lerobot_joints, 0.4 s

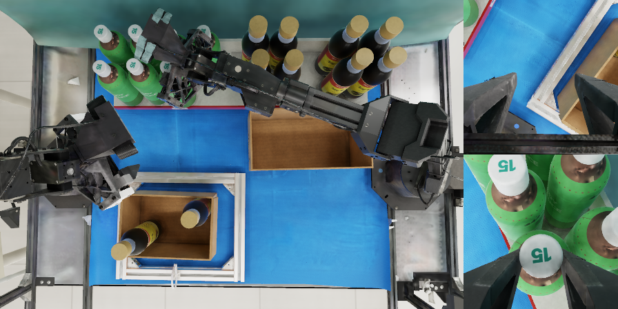R joints -19 35 -39 -3 51 7, 225 152 240, 27 62 -74, 91 -41 -2, 28. L joints -2 -28 14 11 87 -33, 32 204 337, 18 -30 -94, -84 -54 1, 46. Camera 3 2 870, 6 2 -100, 0 -100 -2
{"right_j1.pos": -19.1, "right_j2.pos": 35.5, "right_j3.pos": -38.5, "right_j4.pos": -3.5, "right_j5.pos": 50.6, "right_j6.pos": 6.9, "right_grip.pos": 46, "left_j1.pos": -1.7, "left_j2.pos": -28.3, "left_j3.pos": 13.7, "left_j4.pos": 10.7, "left_j5.pos": 86.9, "left_j6.pos": -33.0, "left_grip.pos": 77}

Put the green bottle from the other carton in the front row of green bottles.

{"right_j1.pos": -18.8, "right_j2.pos": 34.0, "right_j3.pos": -38.2, "right_j4.pos": -4.3, "right_j5.pos": 50.4, "right_j6.pos": 6.7, "right_grip.pos": 0, "left_j1.pos": -1.8, "left_j2.pos": -28.2, "left_j3.pos": 13.7, "left_j4.pos": 10.8, "left_j5.pos": 86.9, "left_j6.pos": -33.0, "left_grip.pos": 78}
